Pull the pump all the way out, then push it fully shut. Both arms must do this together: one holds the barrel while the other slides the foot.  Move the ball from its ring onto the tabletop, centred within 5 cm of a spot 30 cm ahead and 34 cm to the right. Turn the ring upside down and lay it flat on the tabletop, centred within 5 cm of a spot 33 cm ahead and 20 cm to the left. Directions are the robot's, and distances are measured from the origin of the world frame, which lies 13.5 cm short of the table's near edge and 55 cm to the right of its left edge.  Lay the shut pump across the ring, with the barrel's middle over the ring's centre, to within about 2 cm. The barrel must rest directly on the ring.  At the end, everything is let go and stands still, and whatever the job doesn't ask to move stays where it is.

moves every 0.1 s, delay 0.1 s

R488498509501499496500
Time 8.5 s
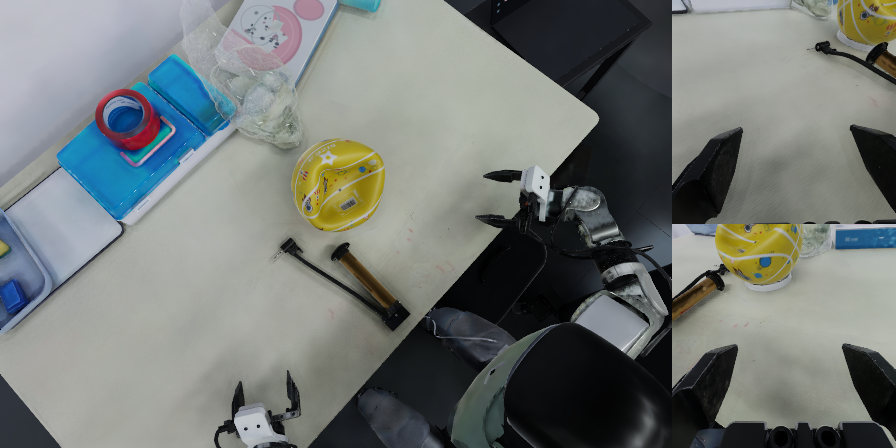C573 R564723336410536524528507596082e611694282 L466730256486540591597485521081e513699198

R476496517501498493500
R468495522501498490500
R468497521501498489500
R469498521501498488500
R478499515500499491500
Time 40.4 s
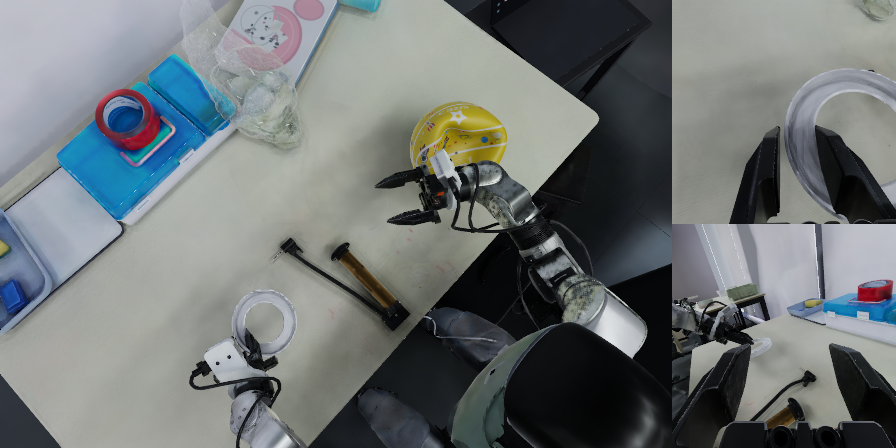C573 R515692321403497478477516596061e586699295 L455724273472562573587484547024e501695211

R509501508522509495505 L477529468488495508490
R507500506515506497500 L483522477493496505490
R507500506515506497500 L487519483496497503490
R509501508517507496500 L491521488498498502490
R511501509521509495500e518496499 L492522489499497501490
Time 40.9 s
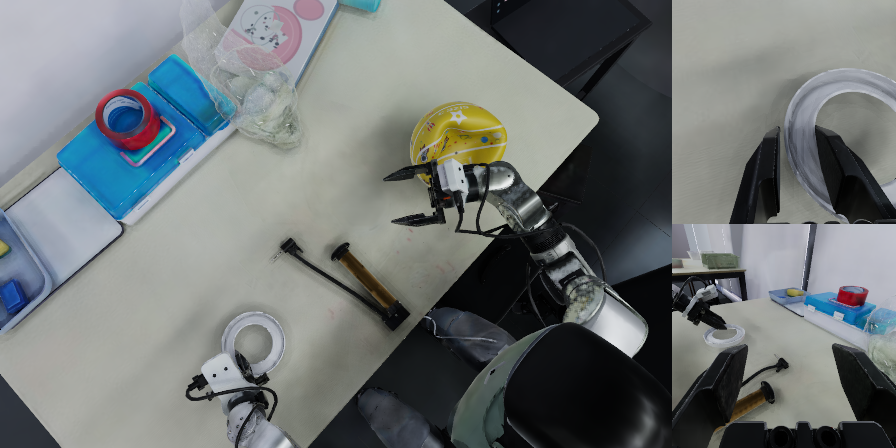C573 R518692323401508486486491599066e591699294 L449734265464568564586497551024e501695209

R511500508522509495500 L493518491
R510500507523508495506 L493509492
R510500508523508495506 L493503492
R511500509523509495505 L495502492
R511500509522509495500 L495502492
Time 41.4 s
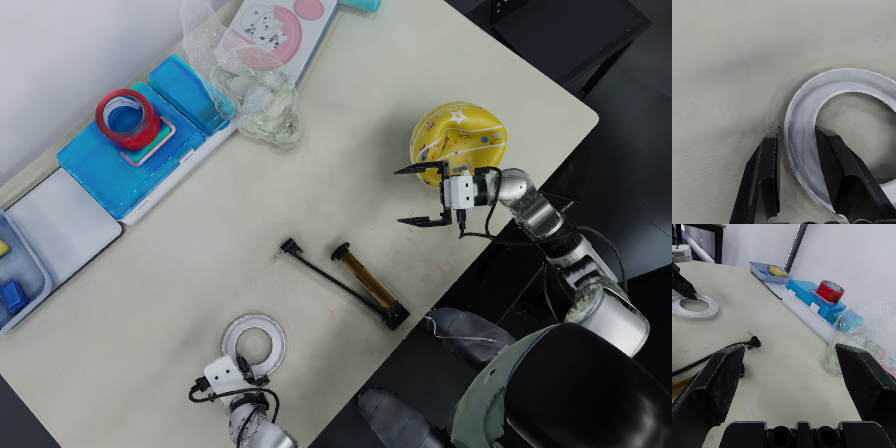C573 R521693325402519501493461592071e597697293 L449739265464567565586497551024e502696211

R510499509519508496500 L495502491498498501523
R509499508516507497500 L496502491498498500523
R507499507510505498500 L497492490499498500519
R505499505505503499500 L497482490
R505500505502503499500 L499474491
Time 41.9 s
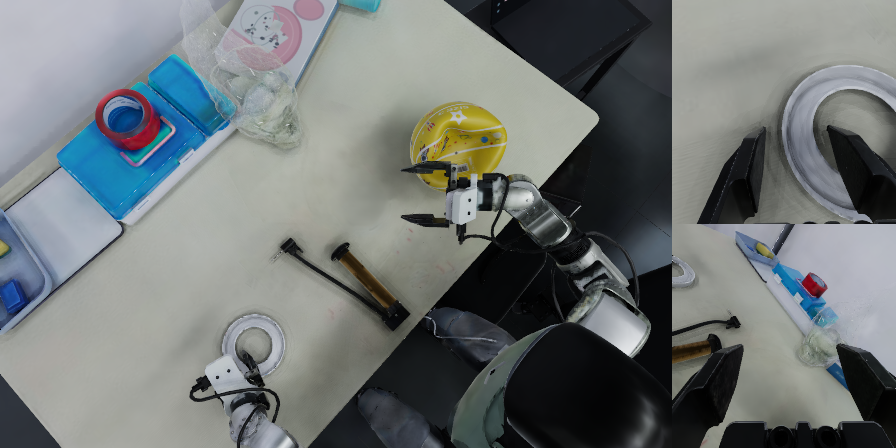C573 R523693326403522512497442581073e600697291 L449738264465568564587498550045e502696210

R504500505 L501474493500497501500
R505500505 L502478494500497500500
R505501505 L500482493499497501500
R505500505 L497486492499497501500
R505501505 L497489492499497501500
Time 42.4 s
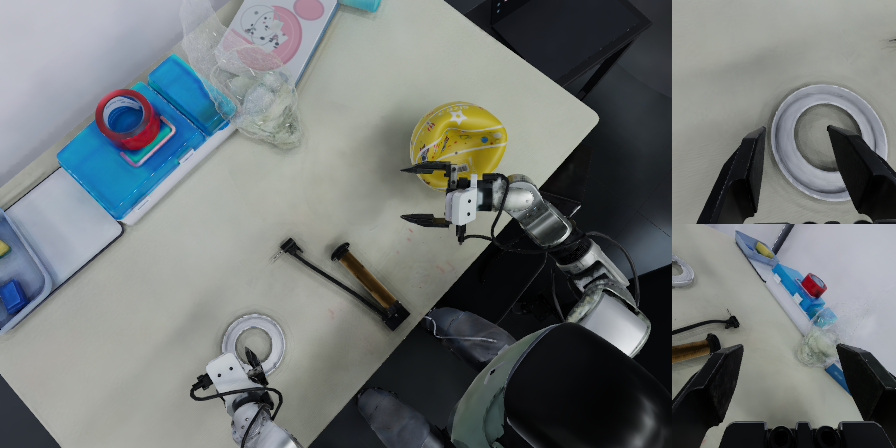C573 R523693326403522512497441581073e600697292 L452729265465568564587498550046e501695207

R505501505 L497491492500497500500
R505501505 L498491493500497500500
R505501505 L497492493499496501500
R505501506 L498492493499496501500
R505501506 L497493492499497501500
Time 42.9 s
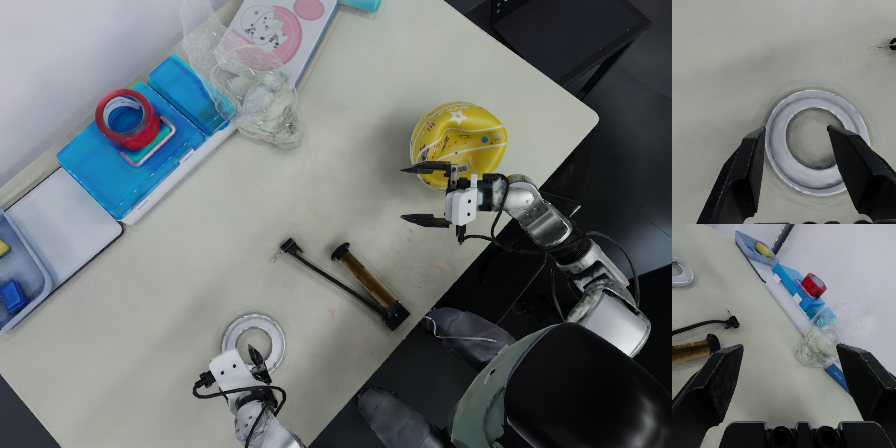C573 R523693326403522512497441581073e600697292 L454726266465568564587498550046e501695207

R505501505 L496496492
R505501505 L494499492500497500500
R505501505 L493499491500497500500
R505501505 L493499491500496500500
R505501505 L493499491500496501500
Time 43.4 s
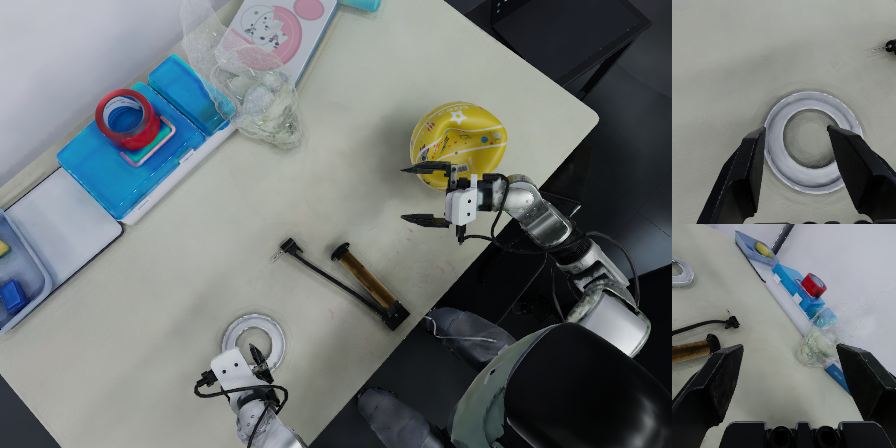C573 R523693326403522513497441581073e600697291 L455725266465568564587498550046e501695207

R504500505 L493499491500497501500
R503499504 L494499492
R503500503 L494499492
R502500503 L493499491499497500500
R502500503 L493499491499497500500
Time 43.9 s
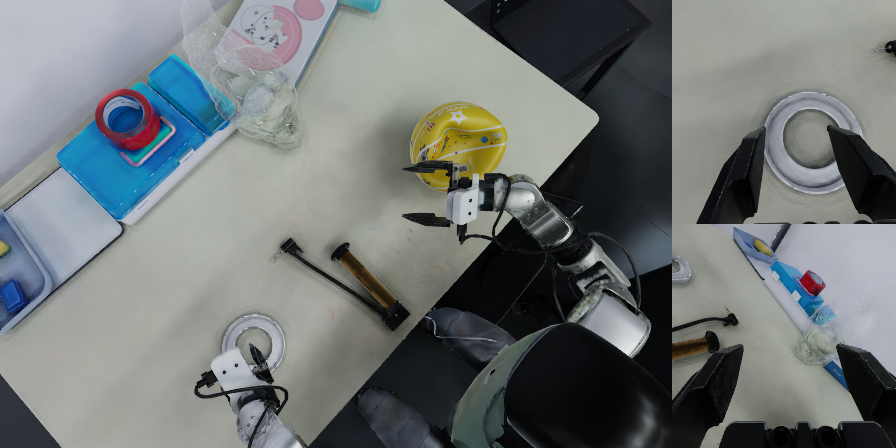C573 R524693327404523514498441581073e601697291 L455725266464568564587498550046e502695207

R502500503 L493499491499497500500
R502500503 L493499492499497501500
R502500503 L493499492500497501500
R502500503 L494499493500497501500
R502499503 L495499494
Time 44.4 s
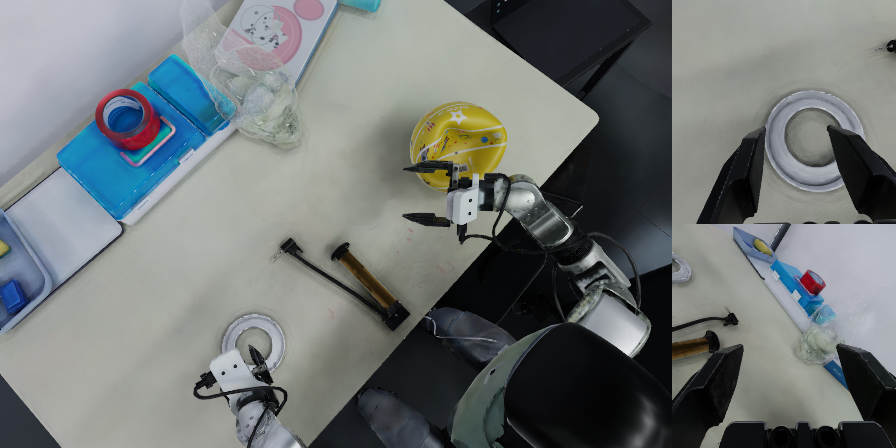C573 R524693327404523514498441581073e601697291 L454725266464568564586498550046e501695207

R502499502 L495499494
R501499502 L495499494
L496499495
L496499495
L496500495
L496499495
L496499495
L496499495
L496499495
L496499495
L496500496
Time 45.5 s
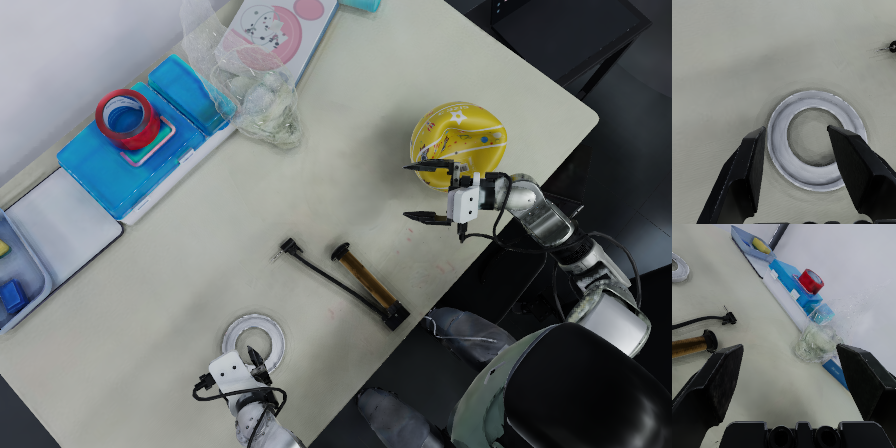C573 R524693327404523515498441581073e601697291 L454724265464568564586498551046e502695206

L497500496
L497500496
L497500496
L497500496
L497500496
L497500496
L497500496
L497499497
L498500498
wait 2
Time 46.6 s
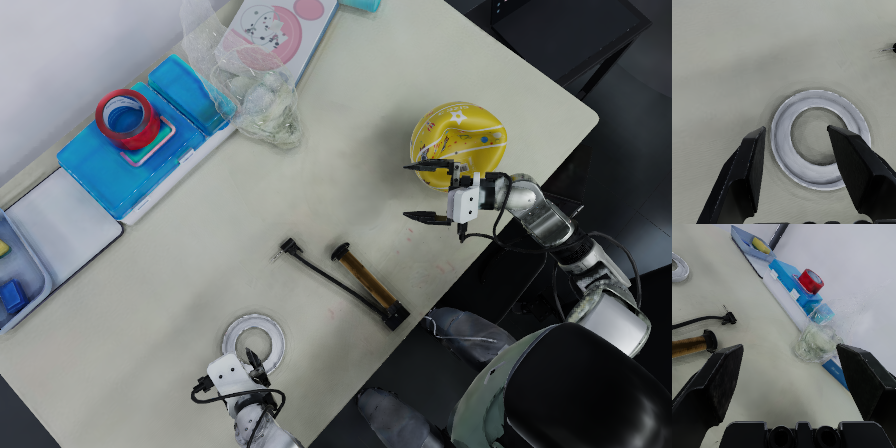C573 R524693327404523515498441581073e601697291 L453724264463568563585499552046e502695206

hold
L500500501e500500500
L502499506501500500500e500500502
L505498513502501501500e500501504
L510498523504502501500e500502506
L514496531507503501500e500503508
L517494537508503501500e500503510
L521493541509502501500e500503512
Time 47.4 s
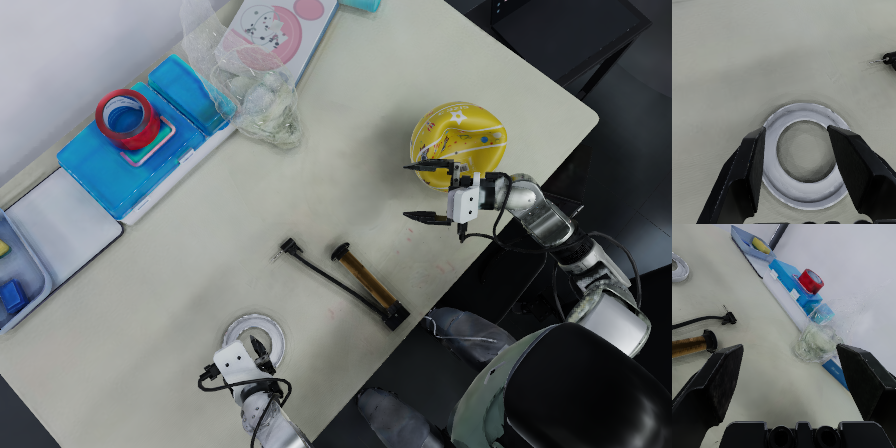C573 R524693327404523515498441581073e601697291 L455724271462565566586498552046e501695208

L526492544510501500500e500504514
L530492544510501498500e500504515
L533491544510500496500e500503517
L536492542509499494500e500503518
L540493539508499493500e500502518
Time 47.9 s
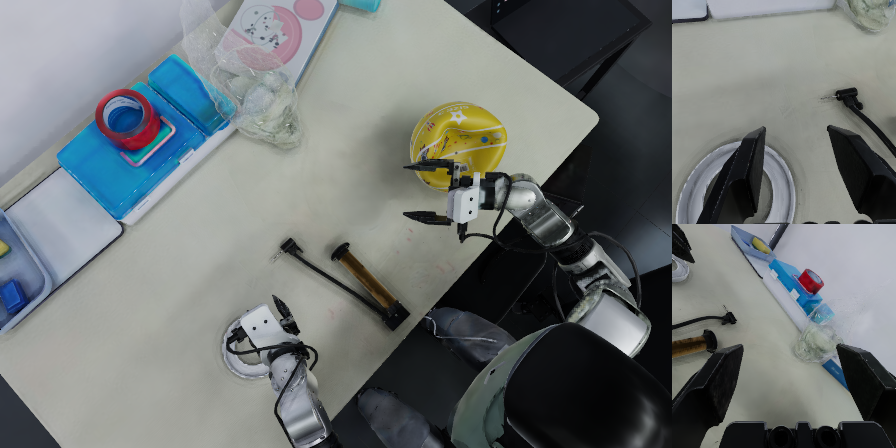C573 R524693327404523515498441581073e601697291 L466721288462556574585490552046e501697214

L542495535506498491500e501502518
L544497531504498490500e501502519
L545500526501497489500e502501519
L545503520498497488500e501500518
L545505514496498488500e502500518
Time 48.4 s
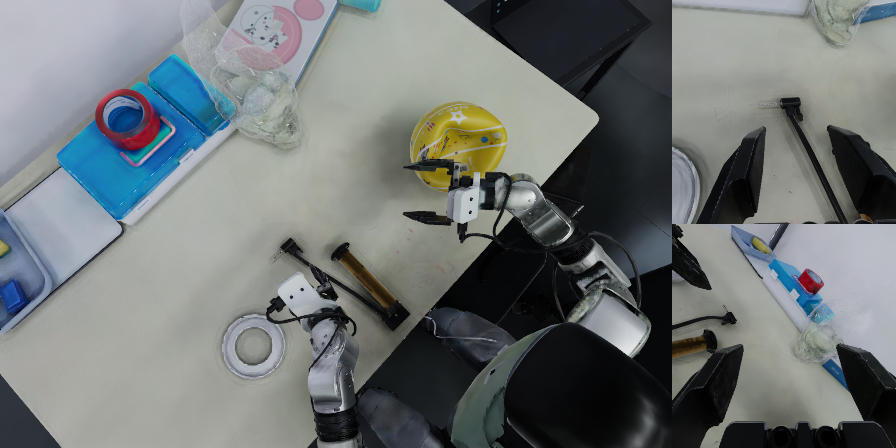C573 R524693327404523515498441581073e601697291 L482720301464556574580477556046e502697222

L545507509494498489500e502500516
L543508505492499490500e503500516
L540509502491499491500e502499515
L536509498490500492500e503499514
L532508497490501493500e502499512
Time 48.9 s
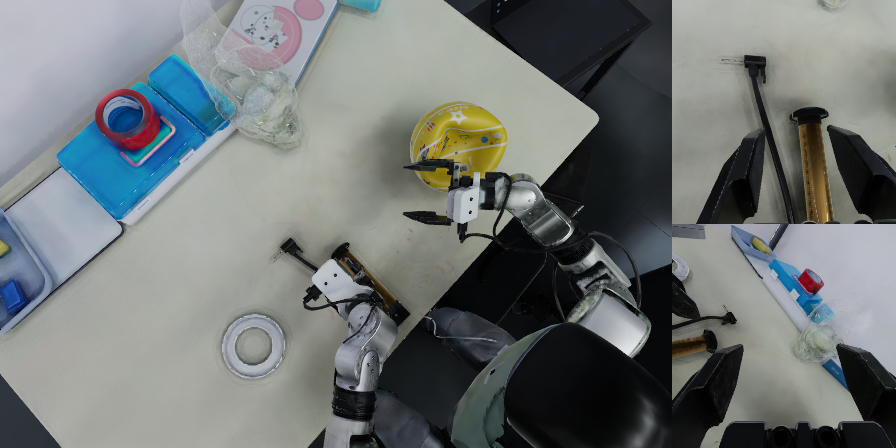C573 R524693327404523515498441581073e601697291 L498723302469569565573474563046e503697228

L528507496491501495500e502499510
L522505497494501496500e502499508
L516502498496501497500e502500505
L510499501e501500504
L507497503
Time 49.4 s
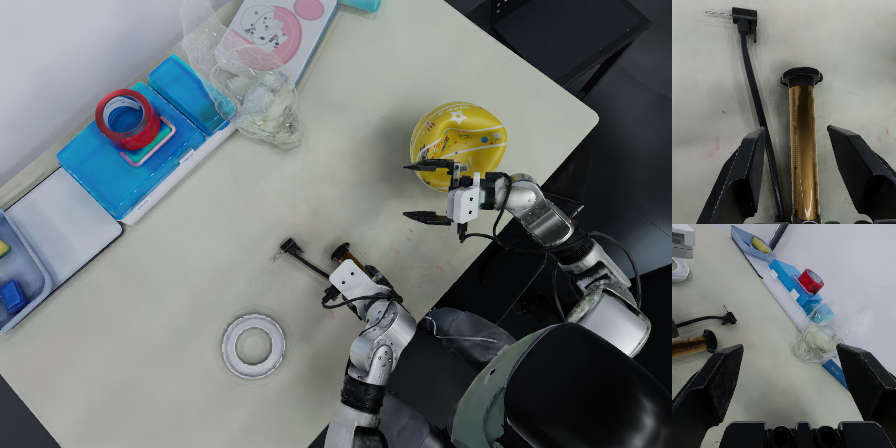C573 R524693327404523515498441581073e601697291 L506726300472578556571477567046e503697231

L506497503
L506498503
L506498503
L506498503
L506498504
L505498503
L503498503
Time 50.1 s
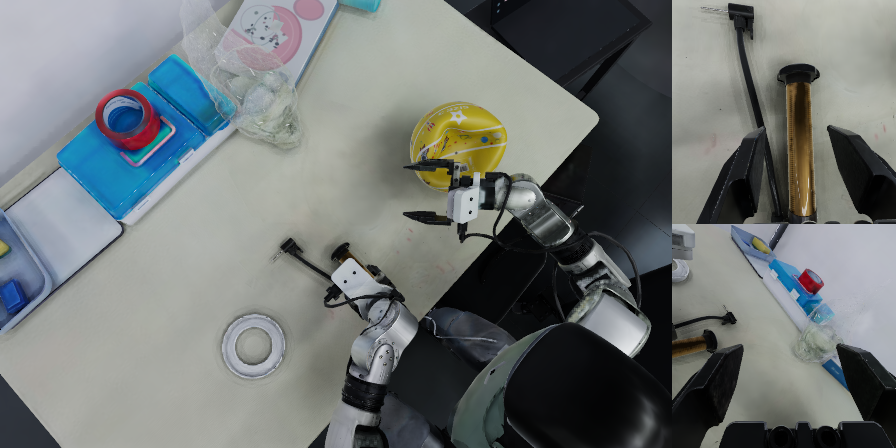C573 R524693327404523515498441581073e601697291 L506726300473578556571477566046e503697231

L503498502
L502498502
L502498502
L503498502
L502498502
L502498502
L502498502
L502498502
L502498502
L502499502
L502499501
L502500501
hold
L502509507503499503500
L502518514506497506500
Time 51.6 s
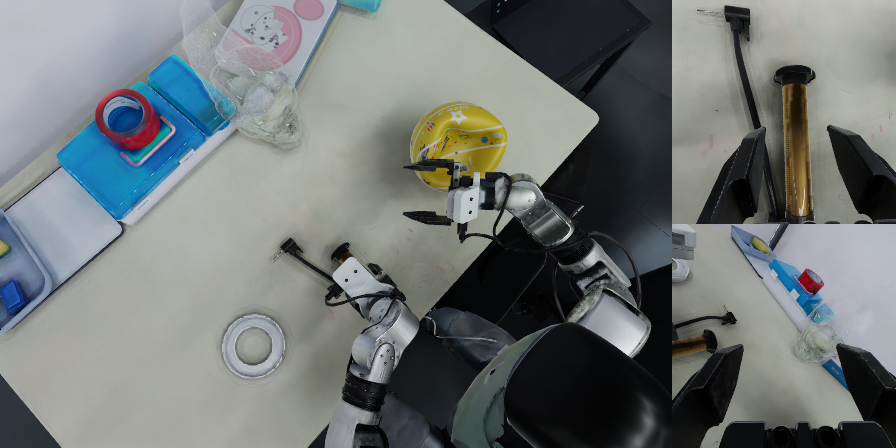C573 R524693327404523515498441581073e601697291 L507726301474578557572476566046e504697231

L500525513506496506500
L498527509504496505500
L498525504502498503500
L500523503
L500515501
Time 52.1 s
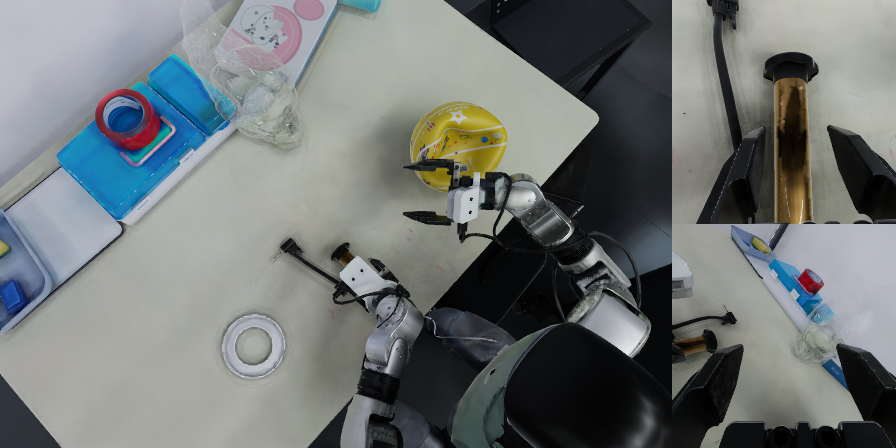C573 R524693327404523515498441581073e601697291 L508736305468573560570475567046e509700233

L501507500
L501503499
L502502500
L502501500
L502501499
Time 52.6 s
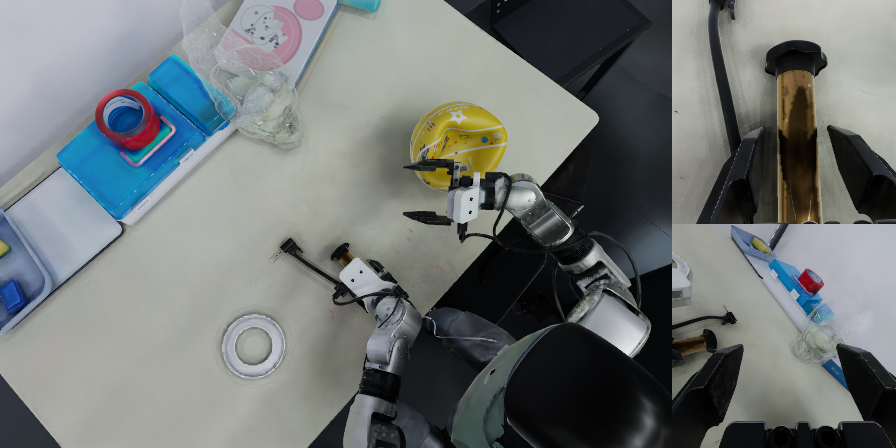C573 R524693327404523515498441581073e601697291 L508738305467572561570476567046e510701233

L502501500500500501460
L502501500500500501460
L502501499499500501468
L501501499499501500475
L502501499500501500475
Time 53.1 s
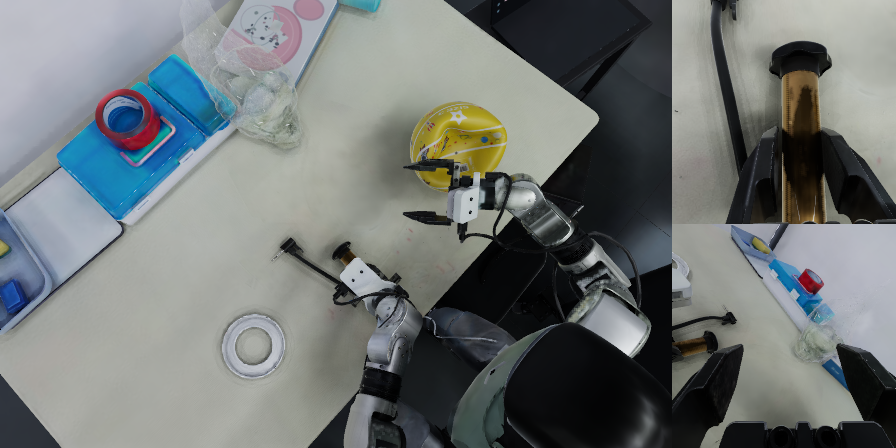C573 R524693327404523515498441581073e601697291 L508738305467572560570476567026e510701233

L502501500500501500475
L499488499
L497476499500499500490
L491464500504495498490
L485461501507491496490
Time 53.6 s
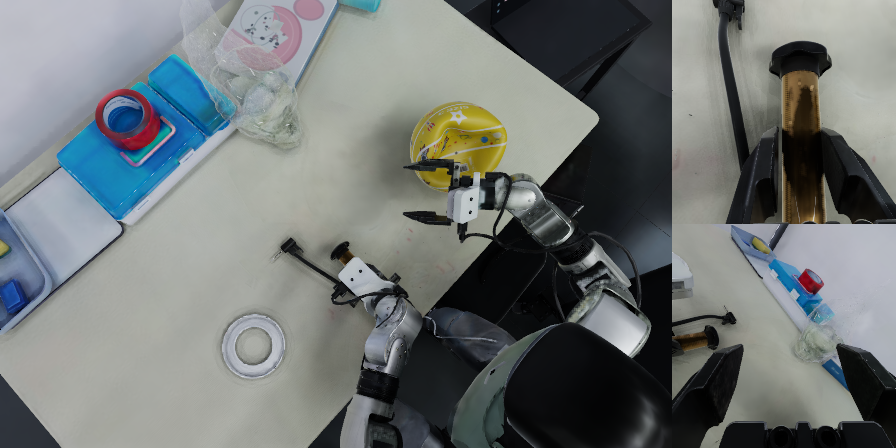C573 R524693327404523515498441581073e601697291 L507734305466573560570477568026e508700233

L486472500506492497490
L482478500508489496490
L478481500510486496490
L473479499512483495490
L471479498512482495490
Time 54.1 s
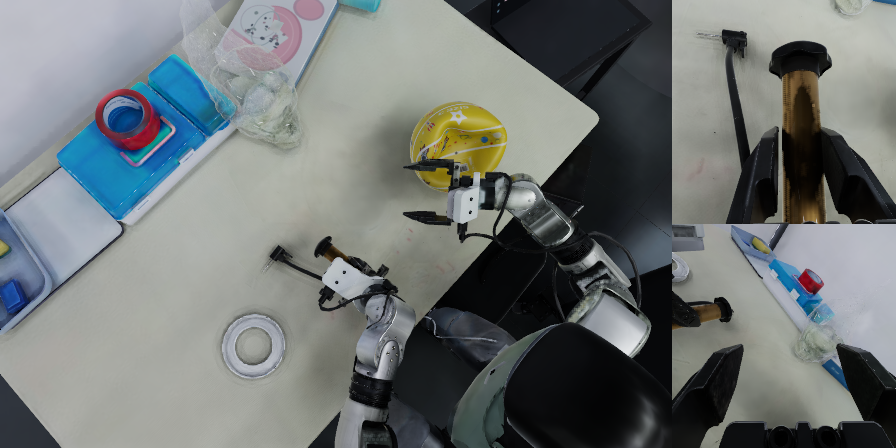C573 R524693327404523515498441581073e601697291 L499723305461569561556465575026e507699232

L470479498512481495490
L470479497512481495490
L470479497512481496490
L471480497512481496490
R494505490 L471480498512481495490
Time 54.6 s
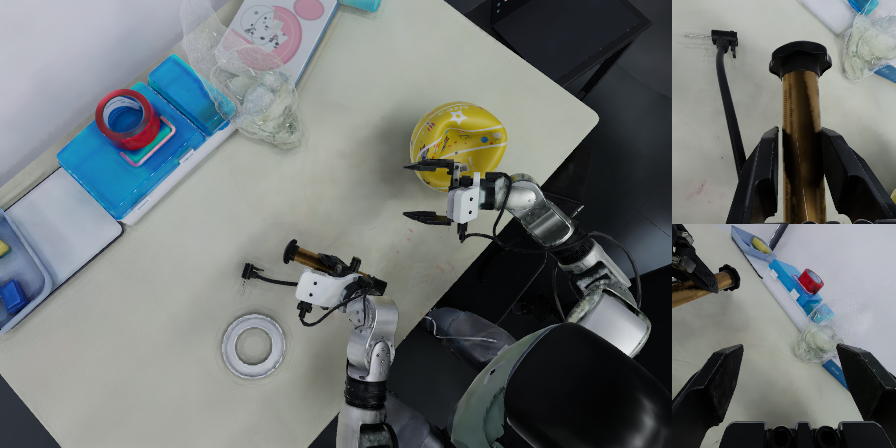C573 R524693327404523515498441581073e601697291 L487715304449562560531449580026e507699232

R489510481 L471480497512481495490
R483516471 L473481498511483496490
R480518468 L476482498510485497490
R480517468 L479485498508488498490
R481516469 L484488498506491499490
